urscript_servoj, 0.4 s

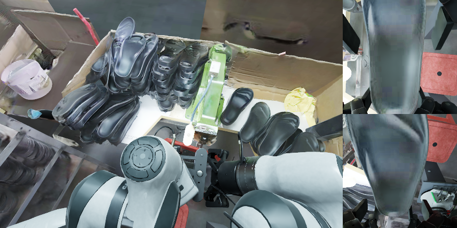R joints -8 -61 33 -156 59 99 86, 236 -58 351, -1 49 -87, -100 -5 -2, 89. L joints 29 -81 -57 -143 -67 83 86, 241 12 309, 7 -17 -98, -100 -1 -7, 73. Camera 175 19 923, 40 7 -91, 18 -98 0
servoj([-0.1473, -1.0666, 0.5813, -2.7151, 1.0321, 1.7213, 1.5076]) # right
rq_move(1) # right
servoj([0.5077, -1.4109, -0.9877, -2.5020, -1.1639, 1.4518, 1.5044]) # left
rq_move(46) # left

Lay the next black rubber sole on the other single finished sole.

servoj([-0.1449, -1.0467, 0.6034, -2.7084, 1.0506, 1.7385, 1.5354]) # right
rq_move(0) # right
servoj([0.5022, -1.3892, -1.0017, -2.4959, -1.1856, 1.4548, 1.4655]) # left
rq_move(161) # left
